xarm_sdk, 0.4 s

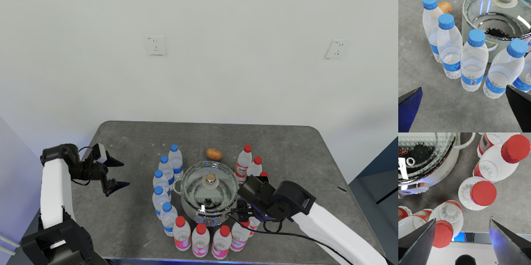R 193 -139 251, 32 1 -95, 6 -100 1, 54. L 306 316 257, 38 -66 -64, -86 -50 1, 88. Camera -89 26 890, 70 3 -71, 6 -100 1
right.set_servo_cartesian([193.0, -138.5, 250.9, 179.5, -18.5, 3.6])
right.set_gripper_position(524)
left.set_servo_cartesian([305.9, 315.7, 257.2, 179.2, -49.8, -59.2])
left.set_gripper_position(850)

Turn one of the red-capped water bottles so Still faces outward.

right.set_servo_cartesian([178.2, -114.3, 246.4, 180.5, -14.8, -10.2])
left.set_servo_cartesian([305.8, 315.6, 257.2, 179.1, -49.9, -59.2])
